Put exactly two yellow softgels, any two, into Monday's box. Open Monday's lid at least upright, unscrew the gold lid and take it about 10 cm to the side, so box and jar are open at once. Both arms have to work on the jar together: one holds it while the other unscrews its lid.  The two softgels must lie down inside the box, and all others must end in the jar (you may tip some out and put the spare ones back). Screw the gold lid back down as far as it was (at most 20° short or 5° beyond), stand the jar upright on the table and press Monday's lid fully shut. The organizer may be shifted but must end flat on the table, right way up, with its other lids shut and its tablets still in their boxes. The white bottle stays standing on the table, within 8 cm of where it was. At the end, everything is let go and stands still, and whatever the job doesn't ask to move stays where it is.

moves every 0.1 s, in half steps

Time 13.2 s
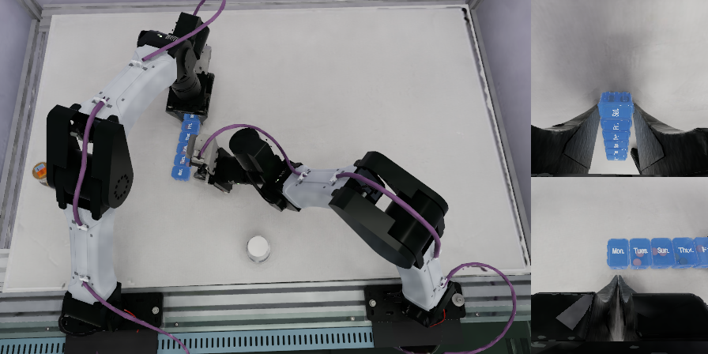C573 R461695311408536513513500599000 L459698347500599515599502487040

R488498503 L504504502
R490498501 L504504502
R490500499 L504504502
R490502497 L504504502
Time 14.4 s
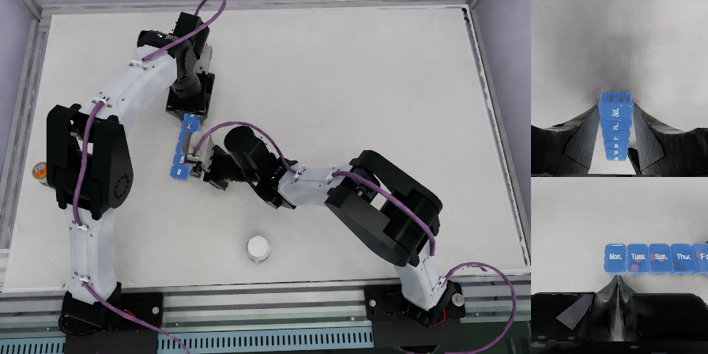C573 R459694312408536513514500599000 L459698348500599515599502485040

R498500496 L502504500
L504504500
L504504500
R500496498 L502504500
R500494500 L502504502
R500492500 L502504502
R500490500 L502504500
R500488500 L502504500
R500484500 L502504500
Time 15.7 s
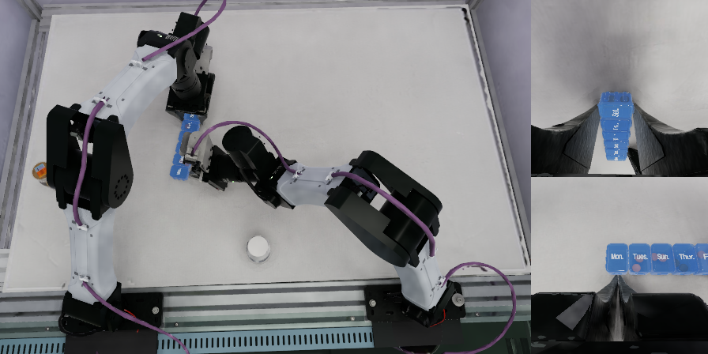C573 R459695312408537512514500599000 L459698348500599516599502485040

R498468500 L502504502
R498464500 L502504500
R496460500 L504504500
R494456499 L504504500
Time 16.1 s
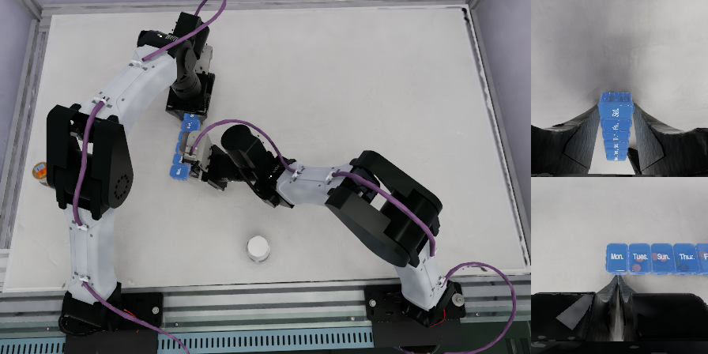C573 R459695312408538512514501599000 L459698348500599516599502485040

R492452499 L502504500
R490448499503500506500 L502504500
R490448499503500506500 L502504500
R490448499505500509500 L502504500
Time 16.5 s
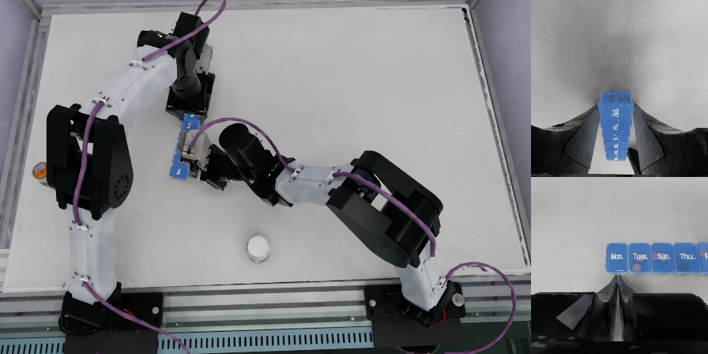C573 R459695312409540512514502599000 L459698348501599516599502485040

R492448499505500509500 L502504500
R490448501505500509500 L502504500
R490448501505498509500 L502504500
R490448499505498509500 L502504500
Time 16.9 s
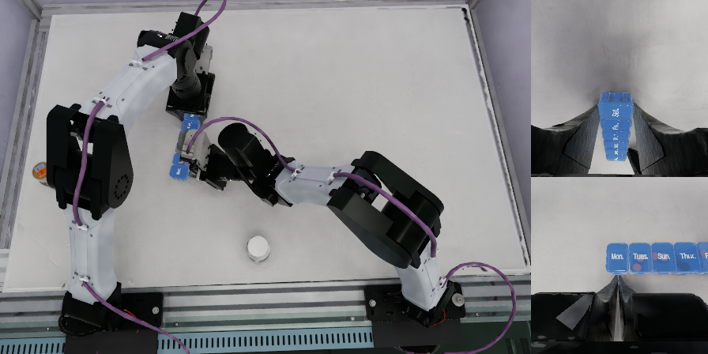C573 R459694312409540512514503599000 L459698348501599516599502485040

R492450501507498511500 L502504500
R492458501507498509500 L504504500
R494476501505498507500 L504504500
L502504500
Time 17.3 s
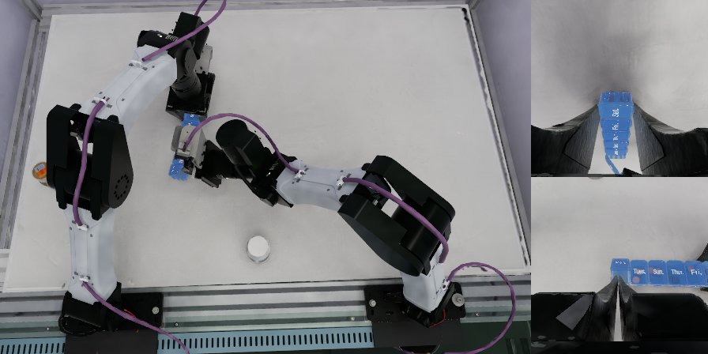C573 R456686311407535512513499599000 L459698348501599516599502485040

R508518505 L502504500
R510522505 L502504500
R508522503 L502504500
R506522499 L502504500
R508522501 L502504500
R508522501 L502504500
R506522501 L502504500
R506522501 L502504500
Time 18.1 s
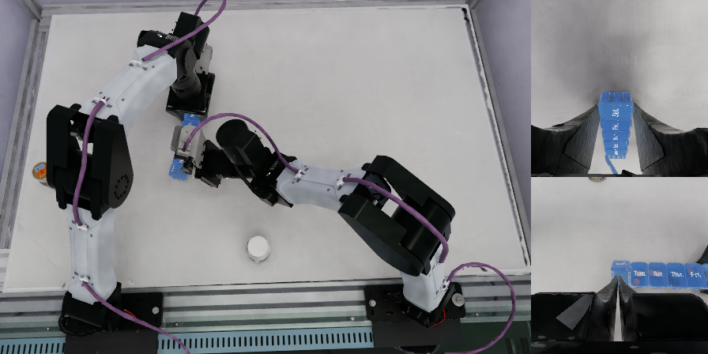C573 R456686311407534512512499599000 L459698348501599516599502485040

R506520501 L502504500
R506516501 L502504500
R506508501 L502504500
R504504500 L502504500
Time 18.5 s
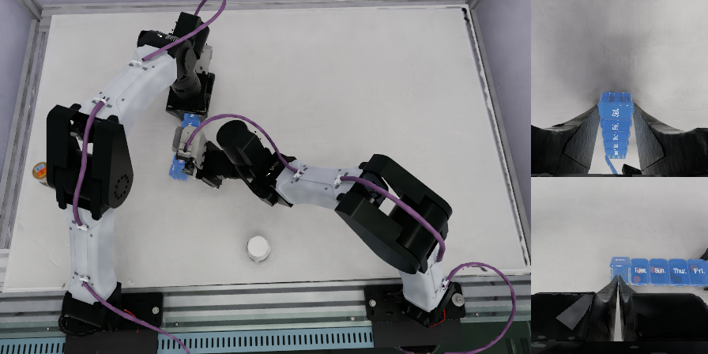C573 R457688311407536512513500599000 L459698348501599516599502486040

L502504500
L502504500
L502504500
R492496499 L502504500
R486492501 L502504500
R474490501 L502506500
R464488502 L502506500
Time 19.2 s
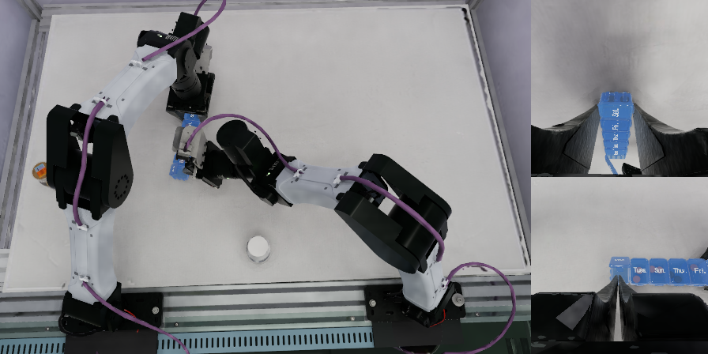C573 R456688312407536512513500599000 L459698348501599516599502486040

R457486506 L502506500
R457488504 L502506500
R460492502 L502506500
R462494500 L502506500
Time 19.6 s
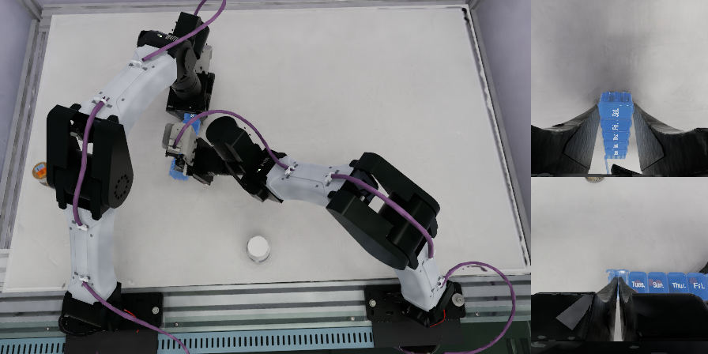C573 R452687313407535511512500599000 L459698348501599516599502486040

R470496501 L502506500
R474494501 L502506500
R478492502 L500506500
R480490502 L500506500
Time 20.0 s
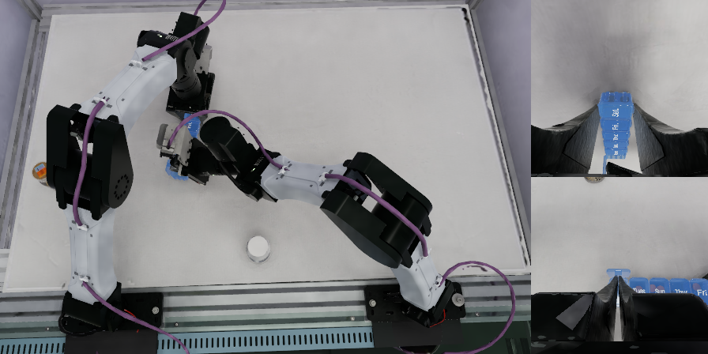C573 R450688313407536511511500599000 L459698348501599516599502486040

R482490502 L502506500
R484490500 L502506500
R484490500 L502506500
R486488501 L500506500
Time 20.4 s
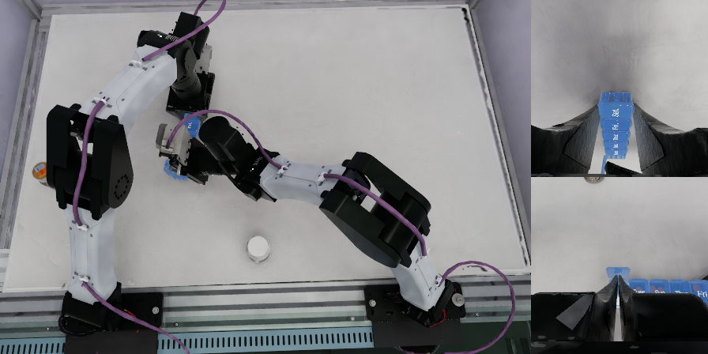C573 R449688313407536511512500599000 L459698348501599516599502486040

R486488501 L502506500
R488490499 L502506500
R492494499 L502506500
L502506500
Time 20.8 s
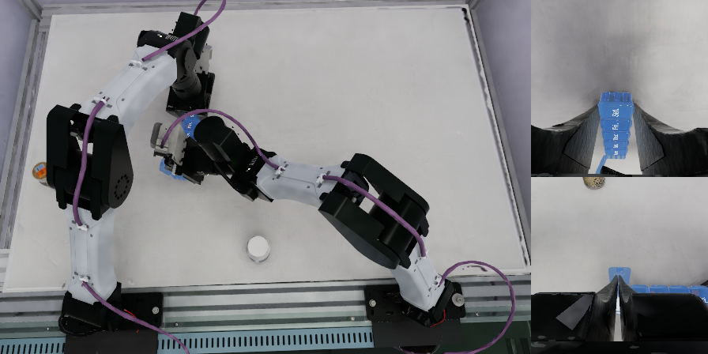C573 R447686313407536512512499599000 L459698348501599516599502486040

L500506500
L500506500
L500506500
L502506500
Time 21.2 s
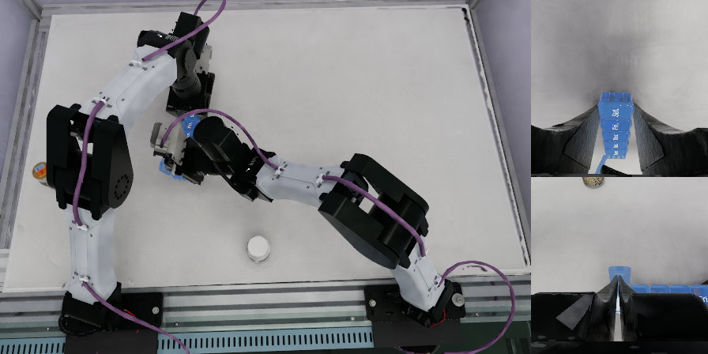C573 R447687313407536512513500599000 L459698348501599516599502486040

L502506500
L502506500
R524486498 L502506500498498498529
R547472495 L502506500498498498529
R584456488500500502500 L502480500498498500524
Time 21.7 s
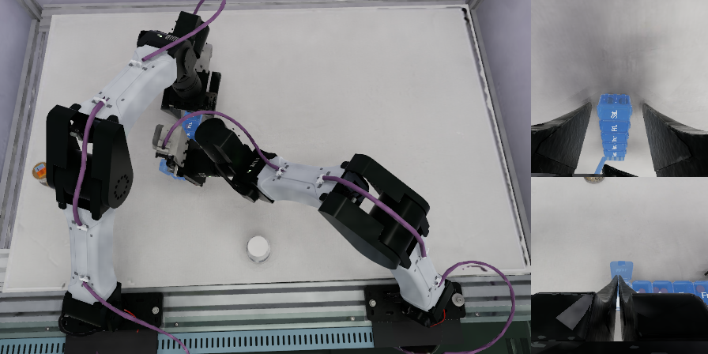C573 R450689312408538512513501599000 L460698349502598517599500487067

R614432483501500506500 L499452494
R630414485506498519500 L497404492
R630412483509494529500 L497360494
R629432475511490533500 L480328484
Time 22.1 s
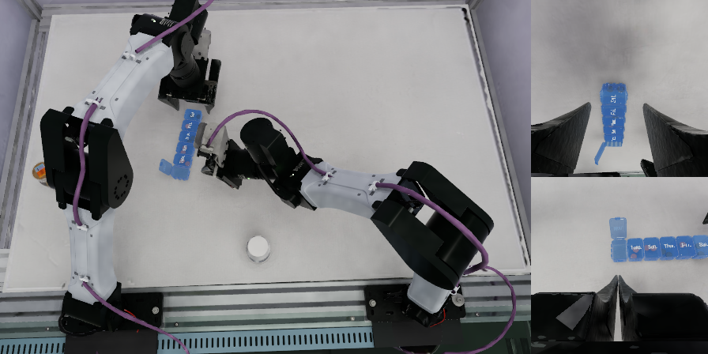C573 R470683310408536514517504599000 L461685352503598520599500487068

R626448468513488535500 L460320462490498503500
R624450464513488535500 L410366419479492506500
R622442464514486540500 L362408390471488507500
R620434464516486540540 L325460366465484509500
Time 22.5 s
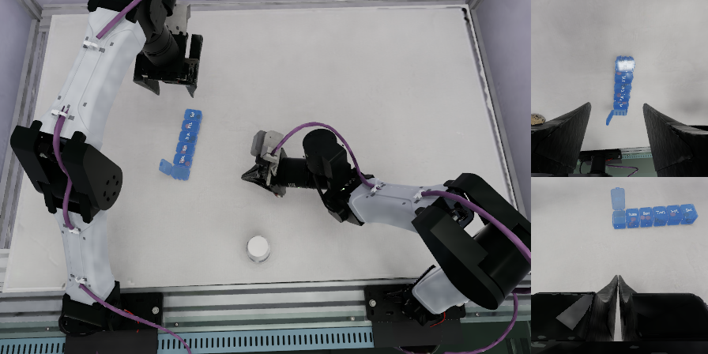C573 R492682307405526515517506598003 L452668346502599517600499492068

R620434462518484540540 L314466367471484505500
R619440458518484538540 L325462382484488502500
R613446453516482536540 L336462391492492501500
R591452455515482530539 L341468398494494501500
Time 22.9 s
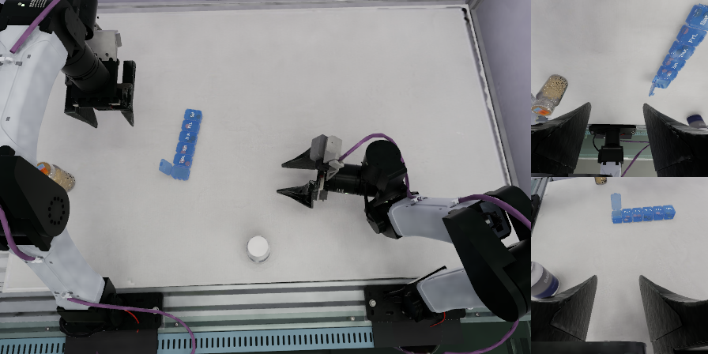C573 R511678305402511517517506598066 L424666328500600505600500505068

R571458455516482526526 L341476400492494501500
R536462459514482518500 L343478400490496501500
R518474464513484511500 L345482400490496499500
R505486470508486505500 L375494409490500499500
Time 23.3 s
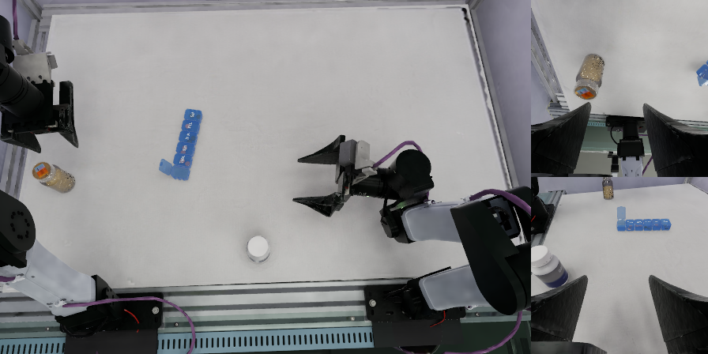C573 R517673303401501512512501599080 L398666316500600502599500516068

R504496476504490502500 L404506420490504499500
R506502479500494500500 L451518445492508499500
R506502482 L479524468496510502500
R506504484 L494512481498510502500
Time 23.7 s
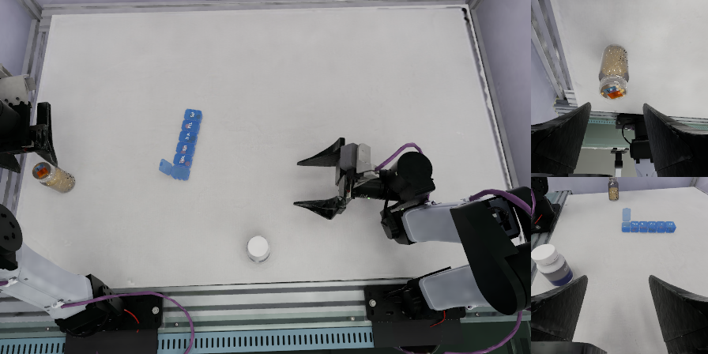C573 R517673300400501509509501600080 L390672308502600497599499516068

R505500492 L495494487500508502500
R504496496 L493480489502506504500
R502494500 L495476487502506502500
R500496500 L498476484
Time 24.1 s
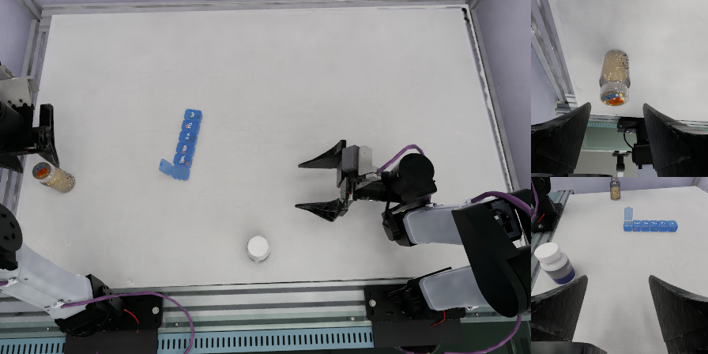C573 R518672300400501509509501600080 L390673309501600499599499515068

L498476482
L500478482
L498484484
L499492486
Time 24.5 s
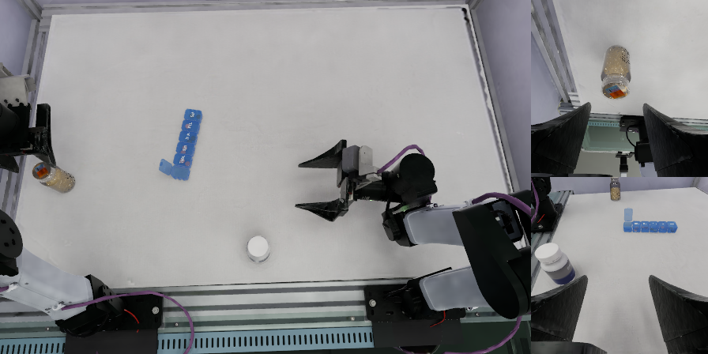C573 R518672300400501509509501600080 L389671308500600500599500513068

L499498492
hold
hold
L498500504
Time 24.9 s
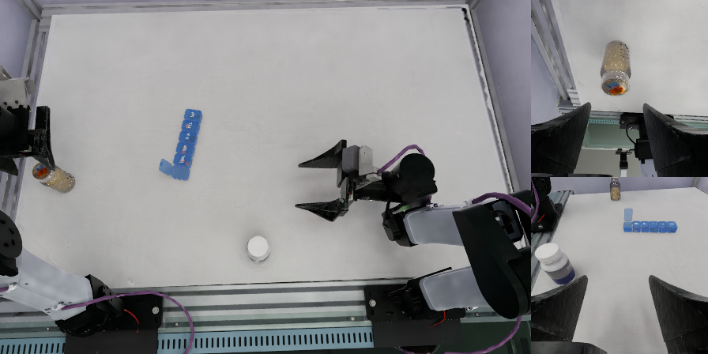C573 R518672300400501509509501600080 L390670307501600499599499513068

L496500504
L498500504
L498500504
L498500504
L498500504
L498500504
L498500504
L498500504
L498500504
L498500504
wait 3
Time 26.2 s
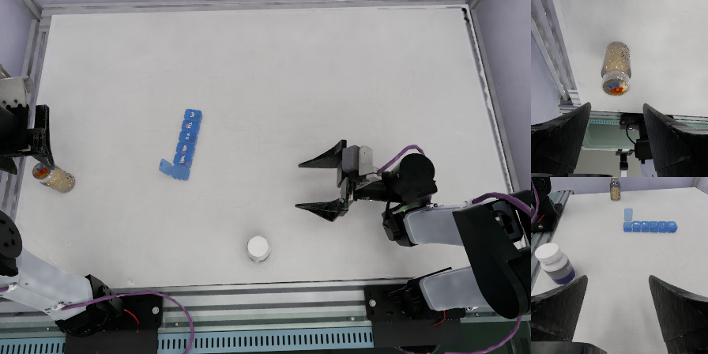C573 R518672300400501509509501600080 L389670307501600499599499513068

hold
L498516502
L495528506
L495540506
L498548504
L500554498
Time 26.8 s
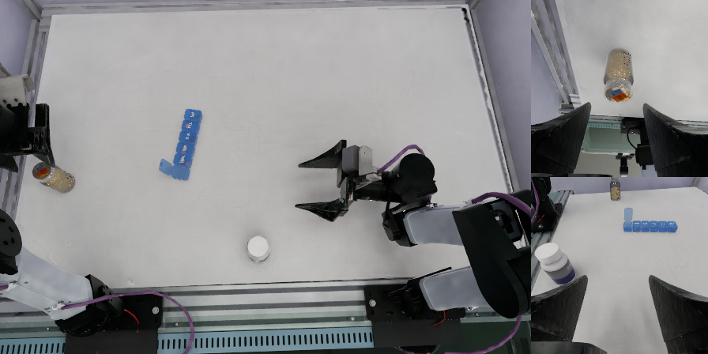C573 R518672300400501509509501600080 L388672309500600501599500513068

L503556492494500497500
L503546492494500497500
L505536492494500497500
L505526492
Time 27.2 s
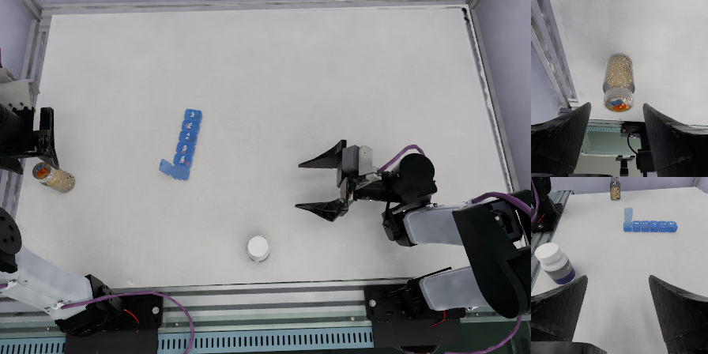C573 R518672300400501509509501600080 L388676309500600501599500513068

L505524490494500497500
L507524489492500497500
L507522489492500497500
L507520489492500497500
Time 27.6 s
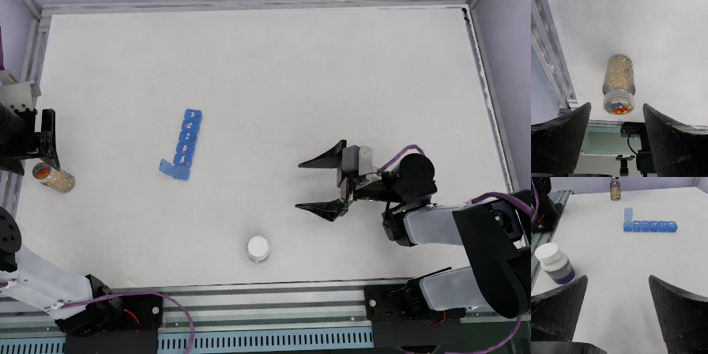C573 R518672300400501509509501600080 L388678309500600499599500513068

L505514492
L504506496
L502500500
hold
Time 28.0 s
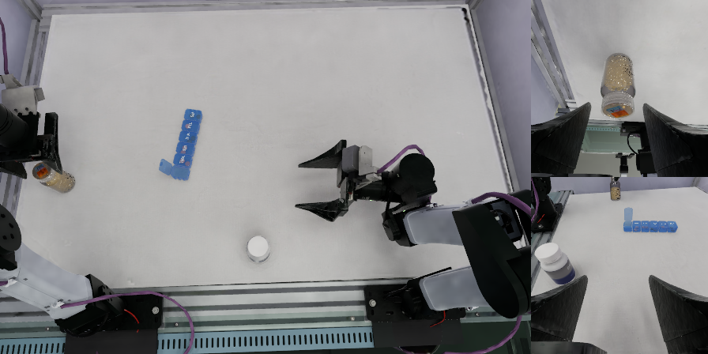C573 R518672300400501509509501600080 L389679308501600498599499513068

hold
L502498500502500500460
L502498500502500500460
L502498500502500500471
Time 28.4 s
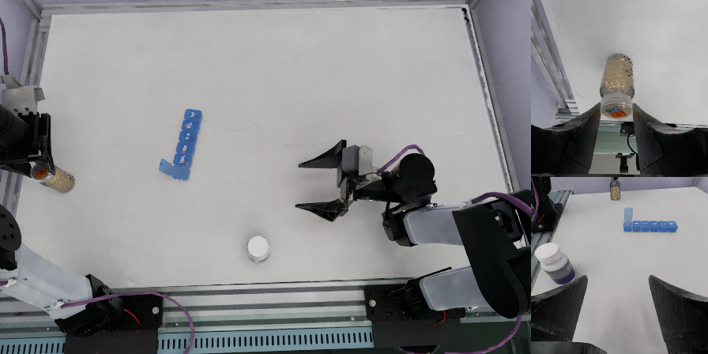C573 R518672300400501509509501600080 L389679308501600498599499513040

L502498500502500500489
L502498500500500500489
L500498500500500500489
L500470500
L500444500
L502396502
L501354506504502500490
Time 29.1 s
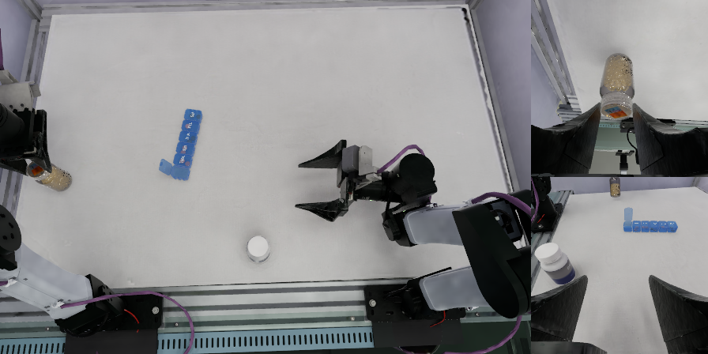C573 R518672300400501509509501600080 L388672309500600499599500513040

L542354502509518493490
L588378487510534485490
L633428473509552475490
L659448476515562467490
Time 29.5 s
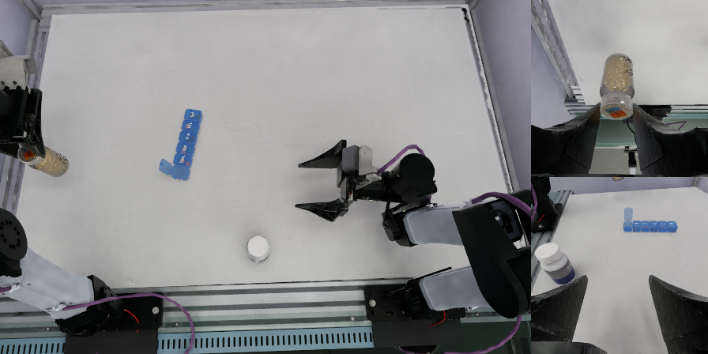C573 R518672300400501509509501600080 L398658310503600504600497499040

L661464480524566466490
L657478482524566464490
L652484491526566464490
L651486499528564465490
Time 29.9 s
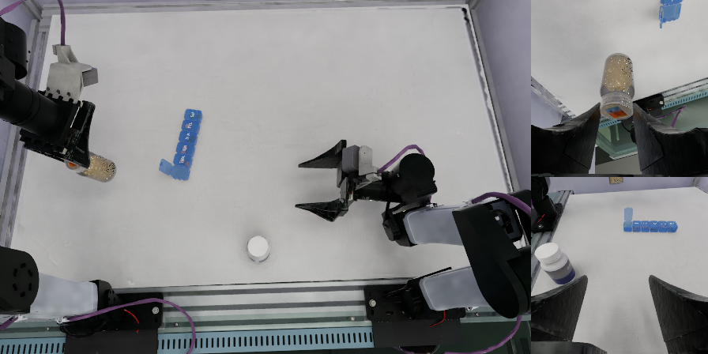C573 R518672300400501509509501600080 L421655306519598507593484467040

L650484505530564463490
L652482505532566461490
L654480504532566461490
L654480504532566459490
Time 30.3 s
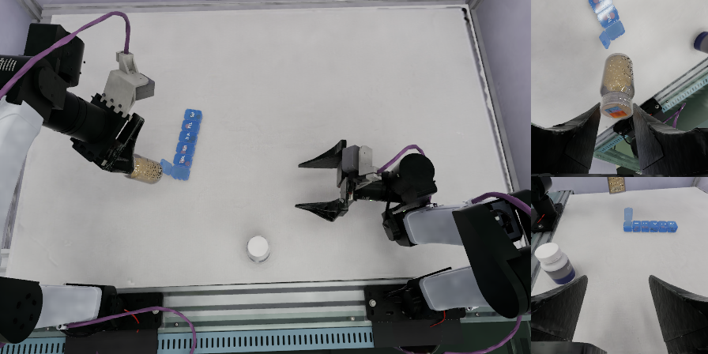C573 R518672300400501509509501600080 L442656305535594508575478438040

L656478504532564459490
L656476504532564459490
L656476504532564457490
L657474502532566457490
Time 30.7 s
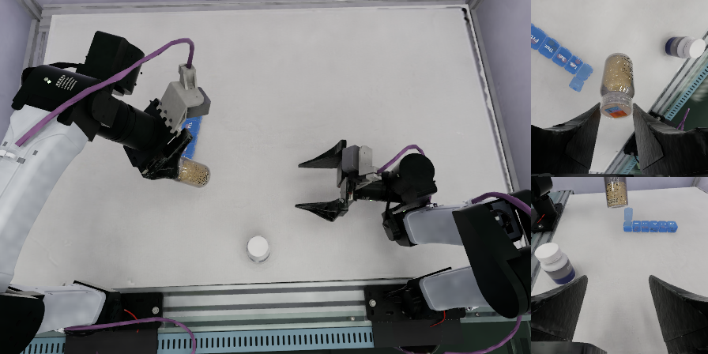C573 R518672300400501509509501600080 L464656303549587504548477415040

L657474502531566455490
L657478502530568457490
L638514504524560460490
L618546508520550464490
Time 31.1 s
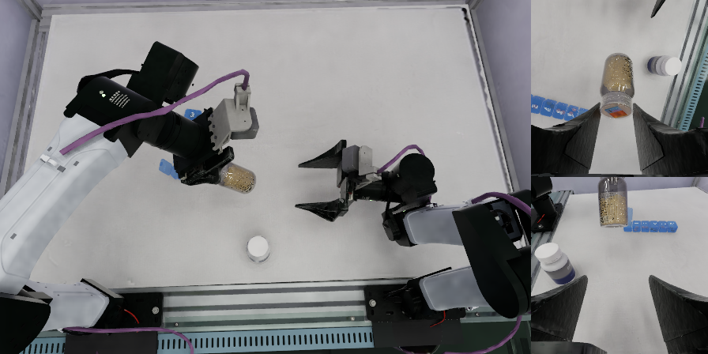C573 R518672300400501509509501600080 L484657301561579497518482403040

L594556509515534471490
L577552512510520477490
L579518516512512479490
L581496514510508479490
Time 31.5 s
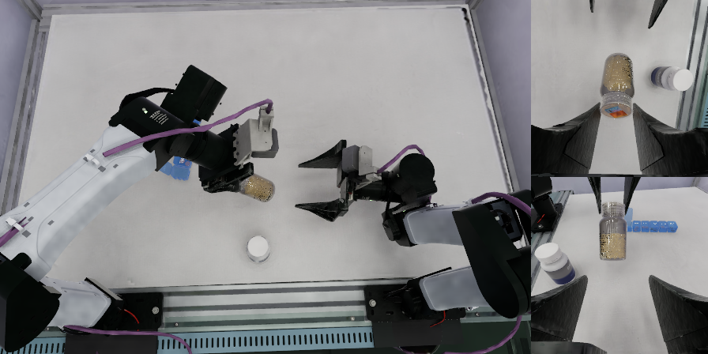C573 R518672300400501509509501600080 L492667301564577493508485401040

L565484513506506482490
L545484513503504486490
L529484513501502488490
L522478516503502488490
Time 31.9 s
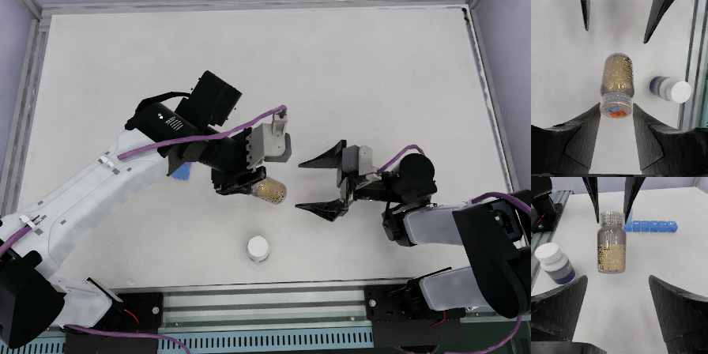C573 R518672300400501509509501600080 L497668300565576492506485401040

L523476514503502486490
L521476514503502488490
L521478514503502488490
L517478510503502490490
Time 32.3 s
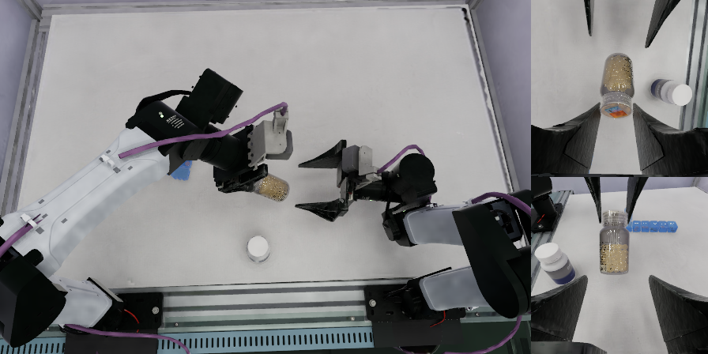C573 R518672300400501509509501600080 L498667301566575493505486401040

L513484507503502492490
L506490503
L502496500
hold
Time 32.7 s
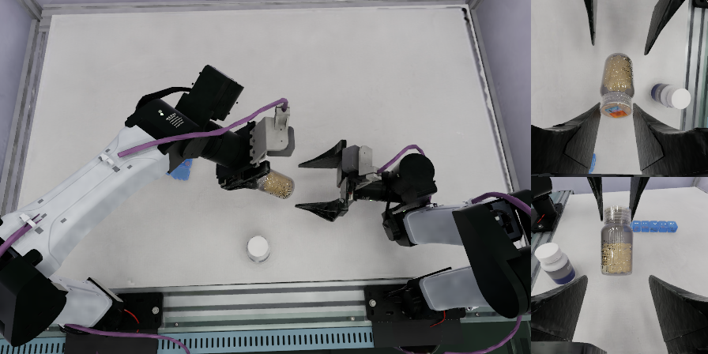C573 R518672300400501509509501600080 L500665302569572493504487401040

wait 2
R478500504
R455498506
R435498509
R428490519
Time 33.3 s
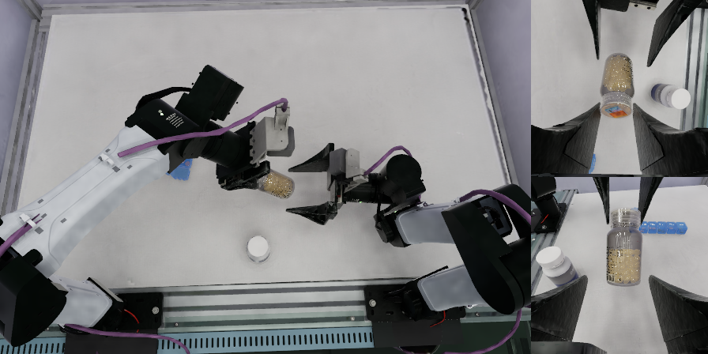C573 R512673298400502505505502600080 L500665302569572493504487401040

R437488528504506502500
R449490529502508502500
R457492526502508502500
R460490522502508502500
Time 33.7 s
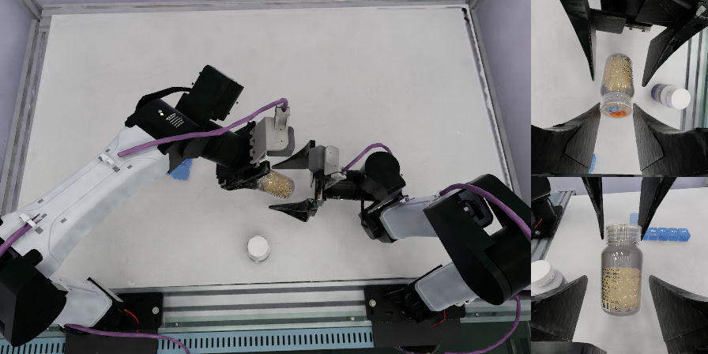C573 R504674299400502506506502600080 L500665302569572493504487401040

R470488519502508502500
R480488518502506502500
R490488517502506502500
R492488517
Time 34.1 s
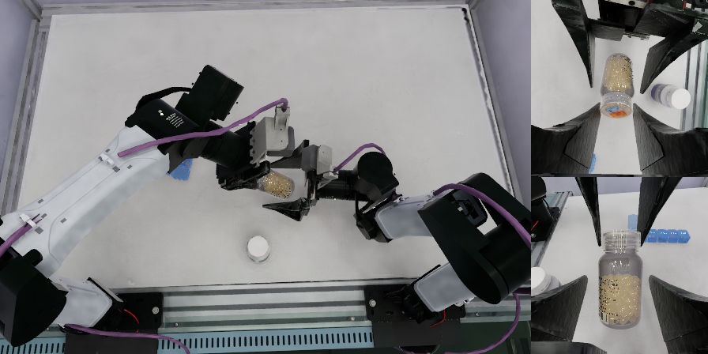C573 R502674300400502507507502600080 L500665302569572493504487401040

R492488515
R493486513
R493488509
R495494506
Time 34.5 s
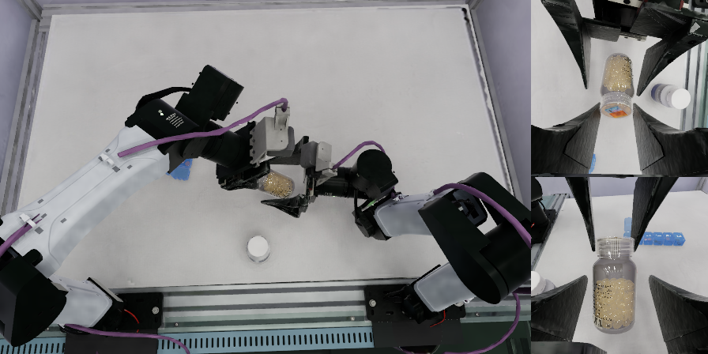C573 R501673302400501509509500600080 L500665302569572493504487401040

hold
hold
hold
hold
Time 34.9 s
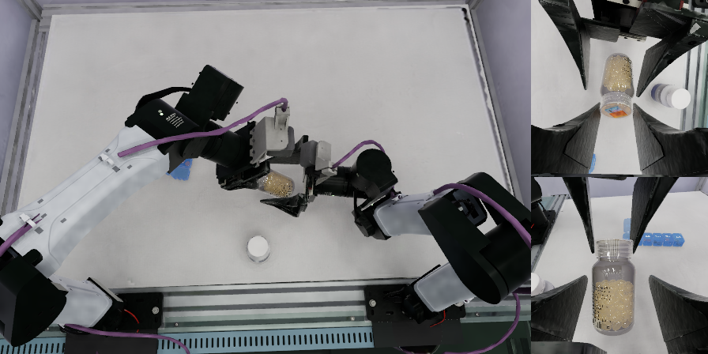C573 R501672302400501509509501600080 L500665302569572493504487401040

hold
R500500498500500500460
R500500498500500500460
R500500498500500500461
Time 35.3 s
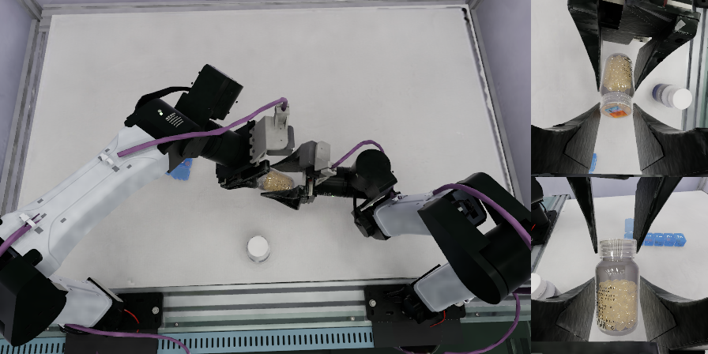C573 R501672301400501509509501600048 L500665302569573494504487401040

R502498502502500500483 L498500496
R502500502502500500483 L498500496
R502500502502500500483 L500500496
L498500496488490501490
L500500498478478502490
L500500500462464502490
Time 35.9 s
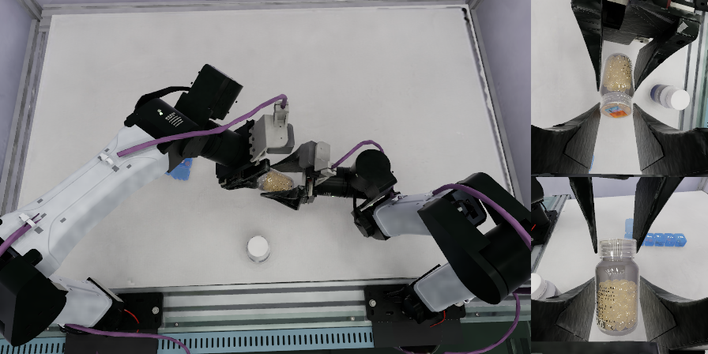C573 R500672301400501508508501600048 L499665302568573494508484402040

L500502502451454503490
L500502502441444504490
L500504502435438504490
L500504504431434503490
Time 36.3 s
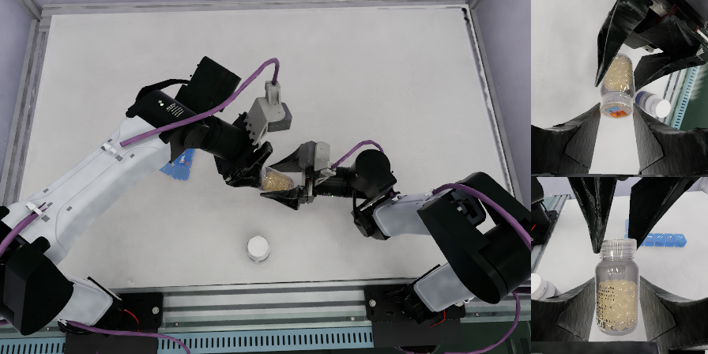C573 R500672301400501508508501600048 L499665302568573493533462414040

L500504502429430503490
L500504502429430505490
L500504502429430505490
L500504502431434503490
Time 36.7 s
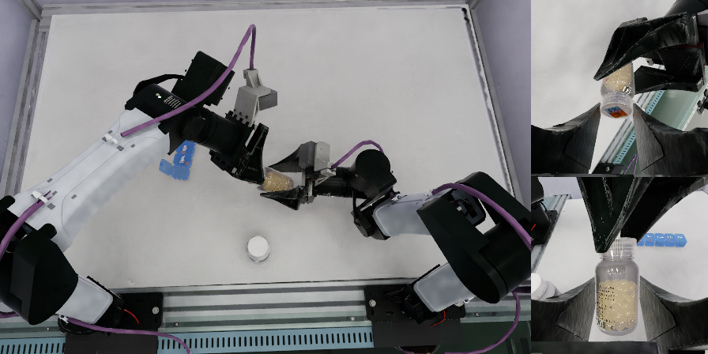C573 R500672301400501508508501600048 L499665303568573493558441444040

L500504502433438503490
L500506502441444502490
L500506502447450503490
L502506500464466500490
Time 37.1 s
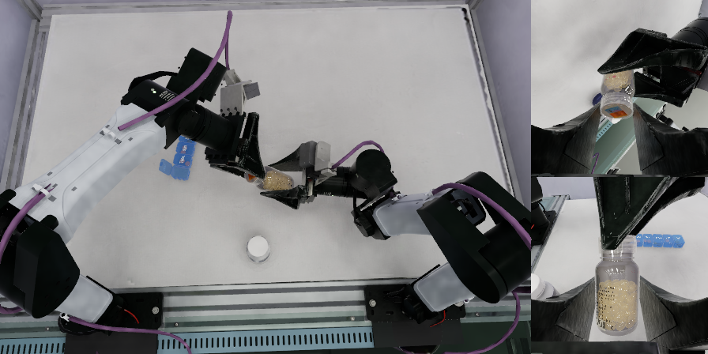C573 R500672302400500509509500600048 L498665304568573494570432478040

L502510498476480500490
R500502496 L504512496486492497490
R500502496 L507512495490496497490
R498502496 L507514495494498497490
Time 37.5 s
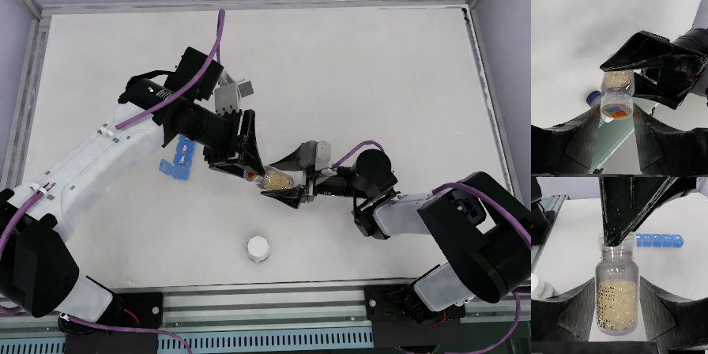C573 R501672302400500509509500600048 L498664304568573494572432486040

R498502496 L507514495494500495490
R500502496 L507514495
L505510494
L504506496
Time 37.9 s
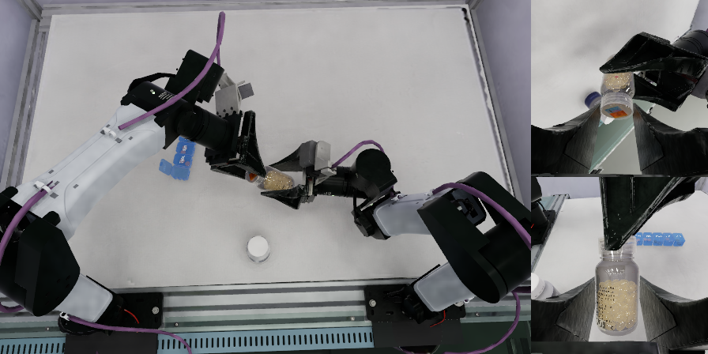C573 R501673302400501509509501600048 L499666304569572493571431488040

L502504496
L500502496
hold
hold
